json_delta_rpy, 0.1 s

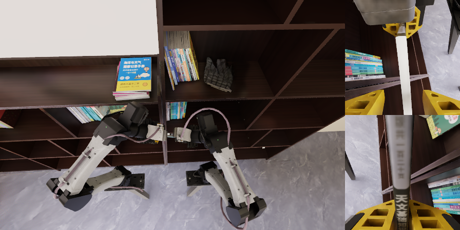R 161 -83 326, 35 65 -68, 92 -12 36, 8. L 150 21 397, 21 -62 -76, -91 16 -39, 36. Camera -159 -23 1056, 52 -3 -86, -5 -100 1

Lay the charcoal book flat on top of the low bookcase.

{"right": {"grip": 0.00}, "left": {"position": {"x": 0.1, "y": -0.6, "z": -1.0}, "rotation": {"roll": -0.1, "pitch": 0.2, "yaw": 0.1}, "grip": 0.30}}
